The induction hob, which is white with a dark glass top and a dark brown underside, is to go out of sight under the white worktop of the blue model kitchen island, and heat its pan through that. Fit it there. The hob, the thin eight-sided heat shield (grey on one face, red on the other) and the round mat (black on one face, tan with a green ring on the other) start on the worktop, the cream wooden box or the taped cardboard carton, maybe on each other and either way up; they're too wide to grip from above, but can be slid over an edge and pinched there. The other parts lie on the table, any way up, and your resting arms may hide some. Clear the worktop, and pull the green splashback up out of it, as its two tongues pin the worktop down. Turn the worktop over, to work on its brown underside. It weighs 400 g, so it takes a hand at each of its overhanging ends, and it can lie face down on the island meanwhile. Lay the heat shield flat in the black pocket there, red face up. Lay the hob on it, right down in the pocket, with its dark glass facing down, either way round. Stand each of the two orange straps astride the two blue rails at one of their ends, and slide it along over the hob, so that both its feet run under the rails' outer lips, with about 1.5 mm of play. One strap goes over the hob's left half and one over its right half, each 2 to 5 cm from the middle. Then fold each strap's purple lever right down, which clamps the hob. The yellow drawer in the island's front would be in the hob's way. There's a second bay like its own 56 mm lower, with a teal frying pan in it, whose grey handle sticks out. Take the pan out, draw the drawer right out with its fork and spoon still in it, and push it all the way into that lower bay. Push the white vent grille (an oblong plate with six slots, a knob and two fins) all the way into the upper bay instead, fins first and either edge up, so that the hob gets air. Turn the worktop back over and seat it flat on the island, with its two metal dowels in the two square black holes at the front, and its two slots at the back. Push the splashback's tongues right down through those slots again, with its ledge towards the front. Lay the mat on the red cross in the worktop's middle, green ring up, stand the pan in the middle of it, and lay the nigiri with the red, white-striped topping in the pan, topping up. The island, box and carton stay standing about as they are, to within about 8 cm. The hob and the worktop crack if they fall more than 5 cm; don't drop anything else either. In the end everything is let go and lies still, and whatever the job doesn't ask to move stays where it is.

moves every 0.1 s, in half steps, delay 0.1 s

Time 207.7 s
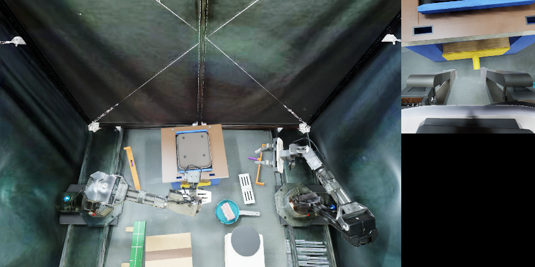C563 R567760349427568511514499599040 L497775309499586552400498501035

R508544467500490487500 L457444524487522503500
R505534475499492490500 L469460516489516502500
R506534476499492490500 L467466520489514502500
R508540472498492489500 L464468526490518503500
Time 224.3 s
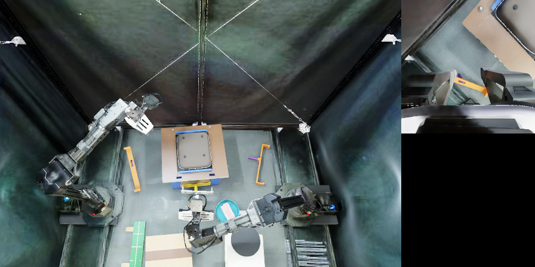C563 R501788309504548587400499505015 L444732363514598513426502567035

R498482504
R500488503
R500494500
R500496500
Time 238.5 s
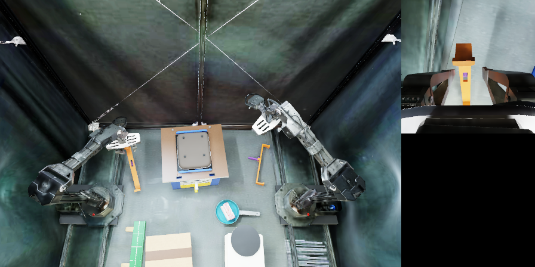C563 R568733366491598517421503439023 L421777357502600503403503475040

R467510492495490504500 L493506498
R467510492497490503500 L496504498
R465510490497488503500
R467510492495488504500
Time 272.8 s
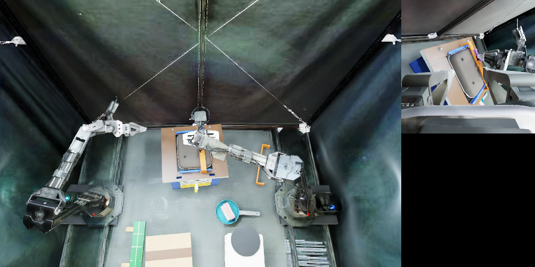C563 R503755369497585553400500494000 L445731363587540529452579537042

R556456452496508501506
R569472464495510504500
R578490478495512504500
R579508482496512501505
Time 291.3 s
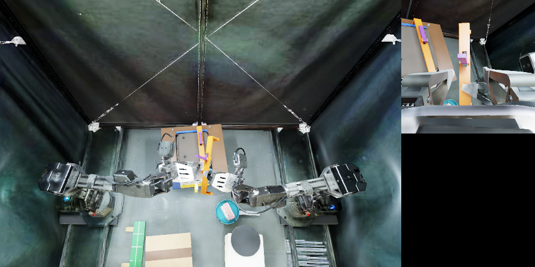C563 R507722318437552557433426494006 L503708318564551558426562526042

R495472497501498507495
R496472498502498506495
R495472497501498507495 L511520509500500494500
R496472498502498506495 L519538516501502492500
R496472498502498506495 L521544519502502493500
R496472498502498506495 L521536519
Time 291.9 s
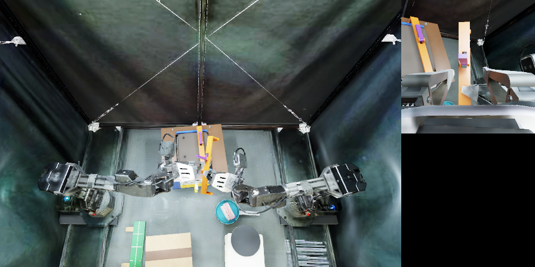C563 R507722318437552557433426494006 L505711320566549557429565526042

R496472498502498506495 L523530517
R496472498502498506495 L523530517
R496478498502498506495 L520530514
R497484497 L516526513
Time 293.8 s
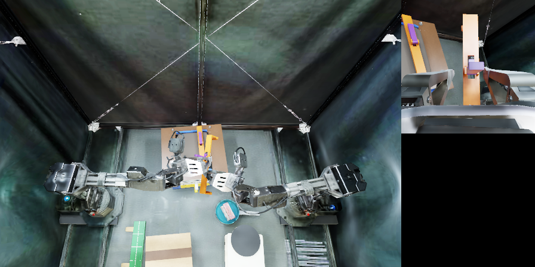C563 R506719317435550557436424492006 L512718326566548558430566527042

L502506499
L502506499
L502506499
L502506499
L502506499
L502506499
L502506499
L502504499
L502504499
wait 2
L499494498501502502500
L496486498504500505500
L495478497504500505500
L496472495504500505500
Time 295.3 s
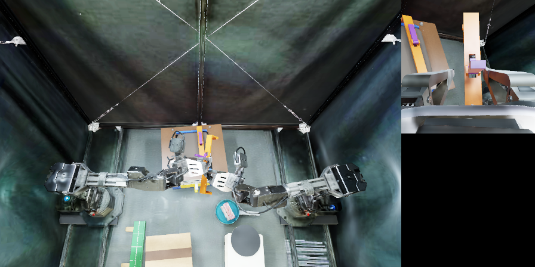C563 R506719317435550557436424492006 L511718326565548558428564528042

L499476493
L501484492
L502490490
L502492490
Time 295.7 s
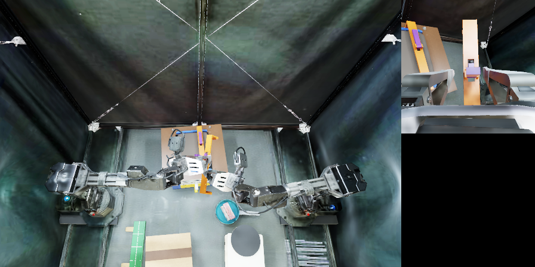C563 R506719317435550557436424492006 L511716327564549559427562527042

L502492490
L504490489
L504490489
L502492490
L503490492
L503490492
L503490492
L503490492
L503488492
L503488492
L503490492
L503492492
L503492492
L501492492
L500494494
L499496498
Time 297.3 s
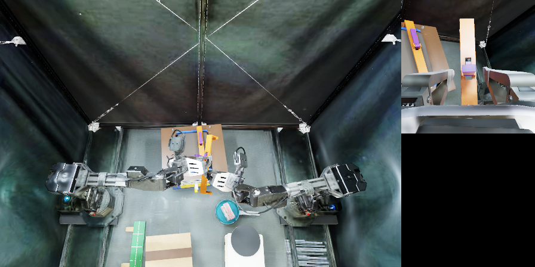C563 R507719317435550557436424492006 L511715326564549559427562528042

L499496498
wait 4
L498494501499500498476
L500496500499500498476
L500498500499500498468
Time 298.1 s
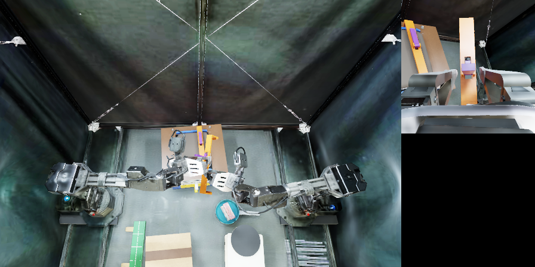C563 R507719317435550557436424492006 L511715325565549559427562528026

L498498501500500500480
L498498501500500500481
L498496501500500500481
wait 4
R500502500500500500514
R501502502499500498506
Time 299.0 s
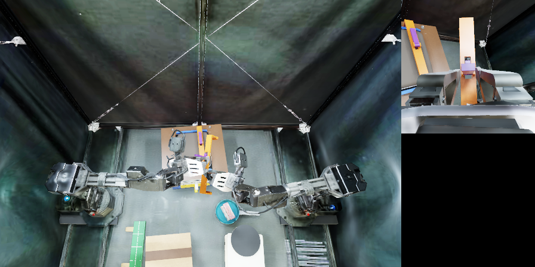C563 R506719317434549557436424492007 L511715325565549558427562528020

R501500502500500500515
R500500500500500500509
R513490491500500500512
R524482482500500500507
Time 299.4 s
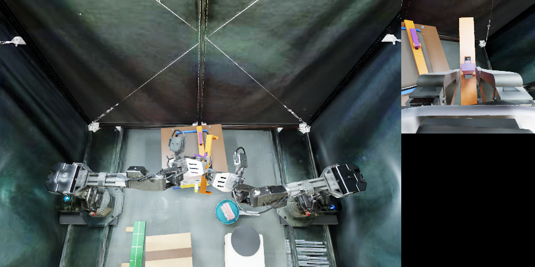C563 R507718317435550557436424492024 L511715325565549558427562529020

R541468465500500500505
R549462456
R546464461
R544486502501500492500 L478514514497496508490
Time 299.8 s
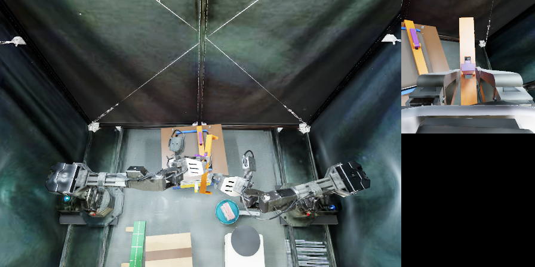C563 R513713311435550557435424492028 L511715325565549558427562529020

R545508540503500482500 L454530529494492518490
R548520562503502476500 L442540539493488522490
R550528571505502472500 L435552547491486526490
R550534568507500471500 L436556545492488528490
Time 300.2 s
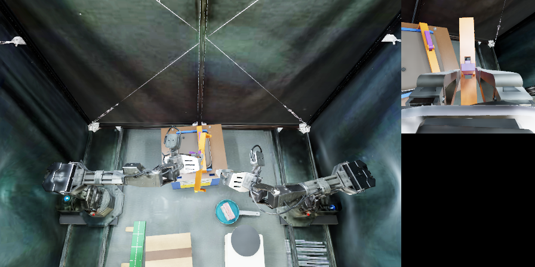C563 R521712317438554557429430490028 L504717329558556559421557524020

R549534566505502472500 L436554542492488528490
R550534565505502472500 L434552543491488529490
R552536564504500470500 L433554542491488529490
R552536564505500472500 L433554542489488528490
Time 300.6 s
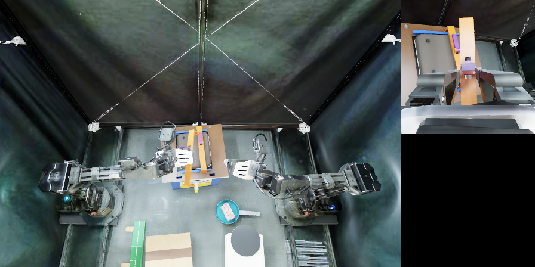C563 R530716328447560559419442487028 L494724336545566560412545516020

R552536564504502470500 L434554540489488528490
R552540564504502470500 L434554540491488529490
R551542562502502469500 L434554540491488529490
R552542564501502470500 L433554539489488528490
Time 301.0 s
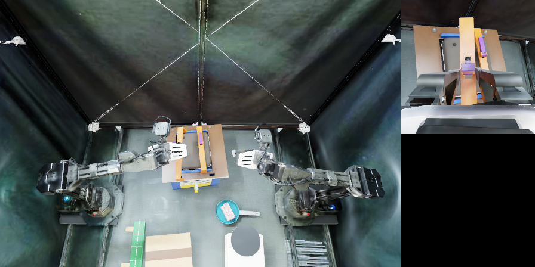C563 R539720339457566562411457484028 L483731343531575558406532508020

R553544562501502470500 L433554539489488528490
R553542562501502470500 L433554539489488528490
R553542562501502470500 L439554536489488528490
R553542562499500472500 L445554534489488528490
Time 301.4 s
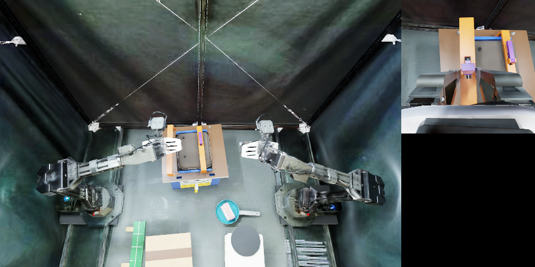C563 R548725350468571563405473483028 L473737350516581556402519501020

R549540558499502474500 L452554530489490528490
R534530539498502483500 L467544520491492521490
R527528532500502484500 L484542511493496514490
R523528530500500484500 L495544507493496511490
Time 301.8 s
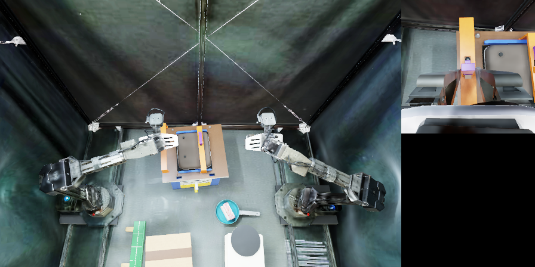C563 R556728359477573565403485483028 L466742355504585553400508495020

R525528532497500484500 L498544507495498512490
R522526529497500487500 L498542507496496511490
R517524523498500489500 L497536505497496508490
R510522515498502491500 L494528505497498508490
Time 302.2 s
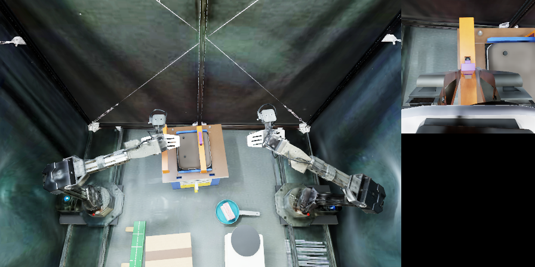C563 R560730363482574565402492482028 L467746356501586552400504495020

R508522512496502493500 L495528504497498505490
R508520512496500493500 L500528503498498504490
R509520513496500493500 L501530502
R509520513496502493500 L501530502497496505490
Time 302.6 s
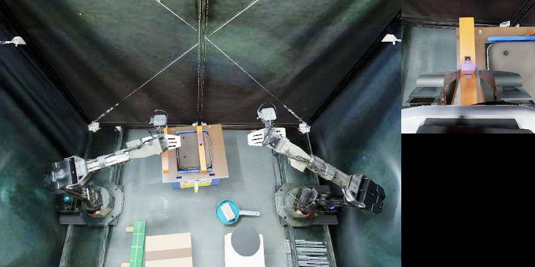C563 R561731365484574565402495481028 L467748356500586551400504495020

R508520512498502494500 L501530502497498505490
R508520512498502494500 L503528500
R506520510498502494500 L500524500
R504518507 L497522500
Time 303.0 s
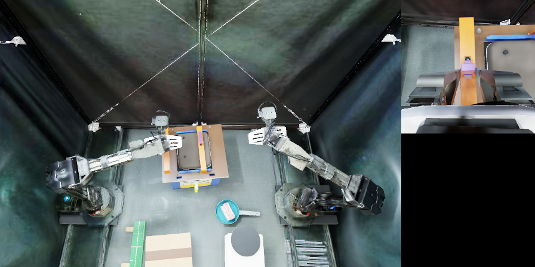C563 R563731367485574565402497481028 L468750356500586551400503495020

R502518506 L496520498
R501518504 L496518498
R501518504 L496518498
R501518504 L496518498
R501518504 L496518498
R501518504 L494518500
R501518504 L494518500
R503514503 L494518500
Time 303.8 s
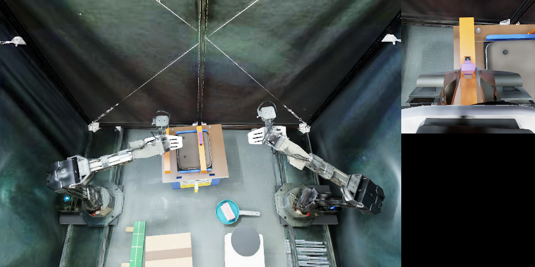C563 R563732367486575565402498482028 L469750357500586551400503495020

R500506500 L494518500
L494518500
L496512498
L497510500
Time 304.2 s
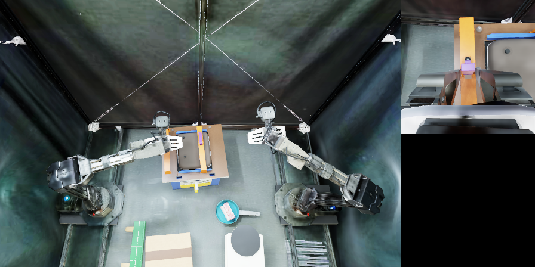C563 R563733368487575565402498482028 L468752356499586550400502494020

L497504500
L498504501
hold
L503512500
L510520499
L508518501
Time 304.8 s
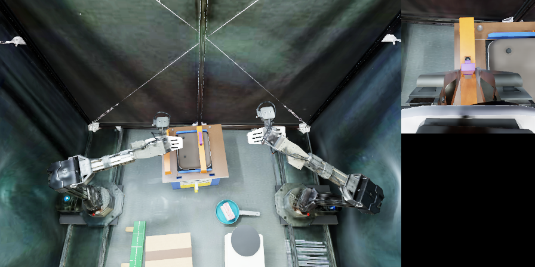C563 R563733368487575565402499482028 L469753356498587550400502494020

L510518499501500502490
L509516498
L510516499
L509512495
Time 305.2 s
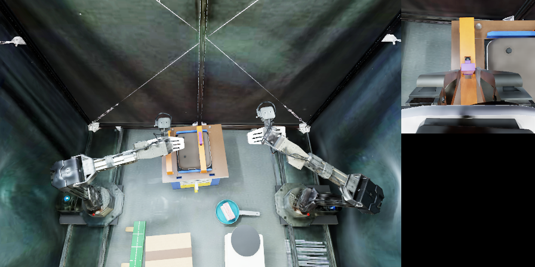C563 R563733368487575565402499482028 L470756357498586550400502492020

L509512495501504502490
L510512494
L513516494
L512514492
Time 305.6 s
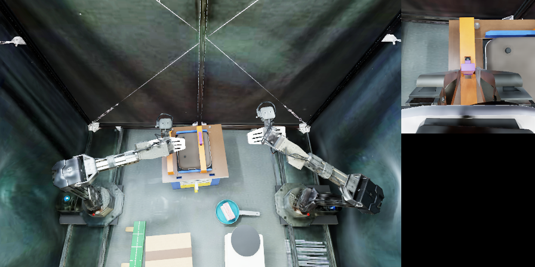C563 R563733368487575565402499482028 L471758358498586551400502493020

L508512491
L506510492
L506510492
L506510492
L506510492
L506510492
L506510492
L506510492
L518508490
L531506490
L541500489
L548496485
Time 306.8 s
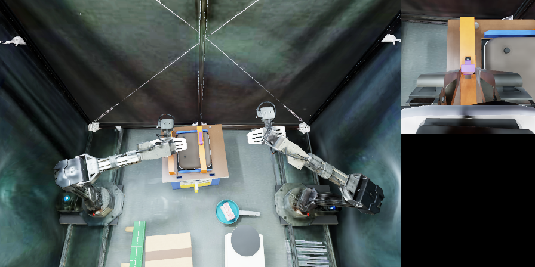C563 R563733368487575565402499482028 L473758358497586551400501492020

L552500487
L555498490
L542500493
L537500494
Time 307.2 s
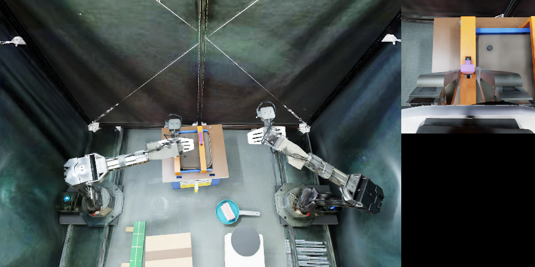C563 R563733368487575565402499482028 L480758358497586551400501493020

L537504494
L537502494
L529500497
L526500493
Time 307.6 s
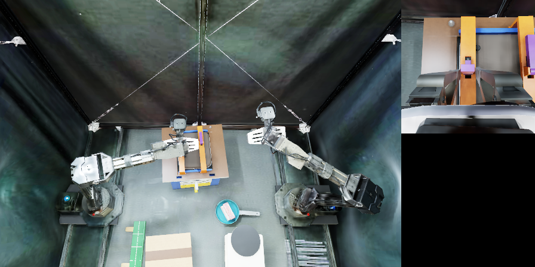C563 R563733368487575565402499482028 L485758358497586551400501493020

L525498492
L525496492
L525498492
L525496492
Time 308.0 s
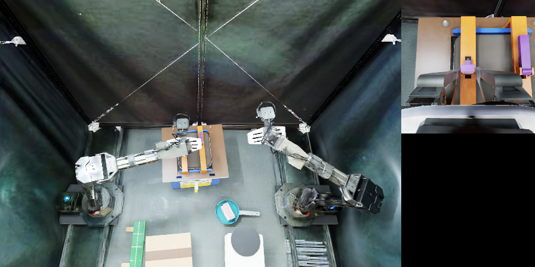C563 R563733368487575565402499482028 L488758358497586551400501493020

L519496489
L514498488
L511496491
L509498489
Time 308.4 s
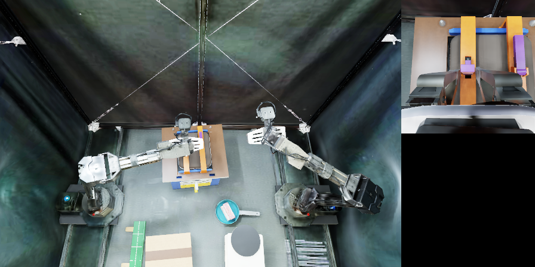C563 R563733368487575565402499482028 L489758358497586551400501492020

L500500500500500500490
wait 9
L500500500
hold
hold
hold
hold
hold
hold
hold
L500498500500500500514
hold
L501488492500500500513
L502478480
L502460469
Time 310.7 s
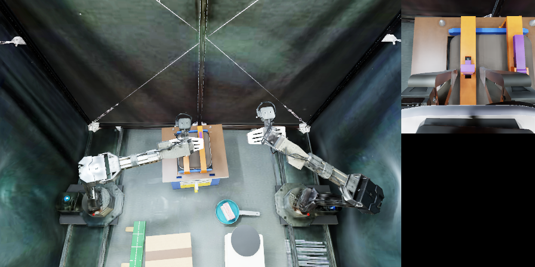C563 R563733368487575565402499482028 L489758358496586551400500492033

L507444459
L507438468500502497485
L503438479502500496485
L501440489502500496481
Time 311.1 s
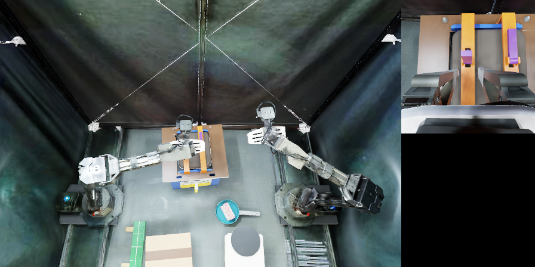C563 R563733368487575565402499482028 L490752353495586551400499493024

L499440490502500496489
L500448494502500496487
L500458497502500496492
L500476503
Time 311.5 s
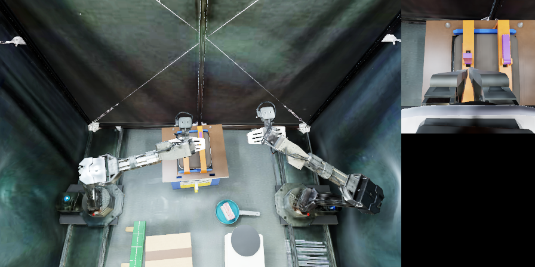C563 R563733368487575565402499482028 L490745353495586551400499492000

L499488508
L497496521
L496500530
L494506539
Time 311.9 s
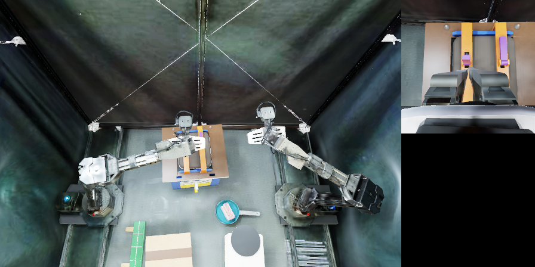C563 R563733368487575565402499482028 L491744354497586551400500493000

L491510542
L491516539
L490522538
L492524536
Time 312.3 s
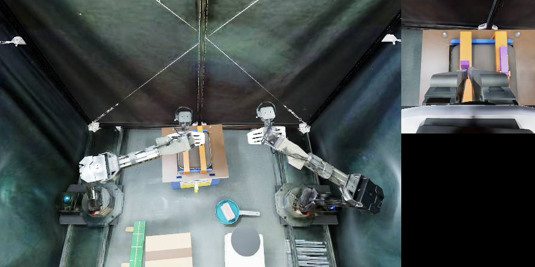C563 R563733368487575565402499482028 L491746360498586551400501493000

L490526535
L491520523
L492520518
L493522514
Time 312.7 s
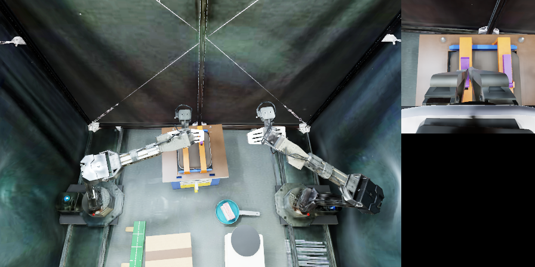C563 R563733368487575565402499482028 L490750364498586552400501493000

L493522514
L492516512
L492516509
L492520509
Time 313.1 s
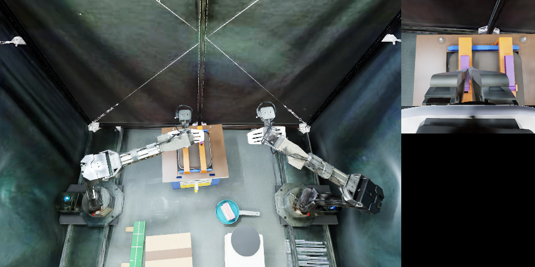C563 R563733368487575565402499482028 L490752365498586552400501494000

L491522508
L492522507
L494518505
L493512504
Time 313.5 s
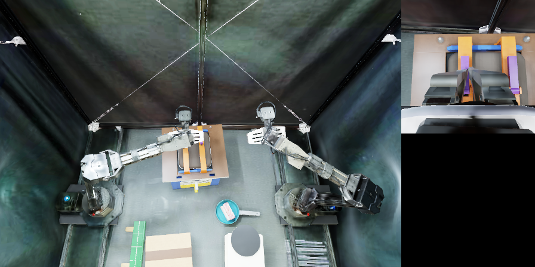C563 R563733368487575565402499482028 L490755366498586552400501494000

L494508502
L494508502
L494508502
L494508502
L494508502
L494508502
L494508502
R493512498501498510500 L494482487
R486526496500500518500 L497456471
R478530493501500528500 L500434460
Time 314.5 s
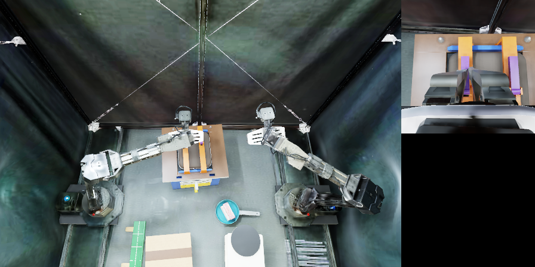C563 R562735367485575565402496481028 L489755366497586551400500493000

R488520495500500521500 L506440464
R482528494501500526500 L495450467503504482500
R478538493500500534500 L481456469505506466500
R471546491501500541500 L468468472508506454514
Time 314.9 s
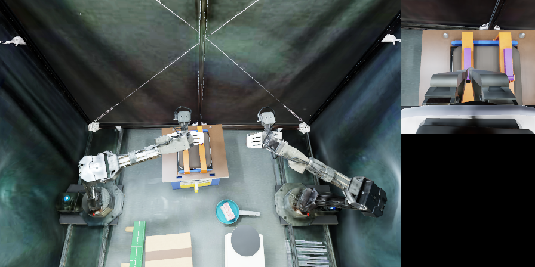C563 R558740366473572564404482481028 L489748360500586552400504493000

R468548490501500544500 L465488475507506452506
R468548490499498545500 L461506479508508454506
R471548491498496544500 L457514484506506455500
R475546492497496542506 L452520491506506455508
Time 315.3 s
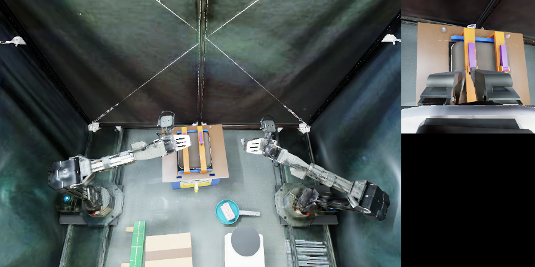C563 R552748363455563564412457480028 L483746355526580554405532498007

R475544492497496542506 L449522493506506455505
R476542494494494542505 L448524495506506455508
R478544493493492541500 L449528493505506456506
R483540496490490540500 L451532492505506456509
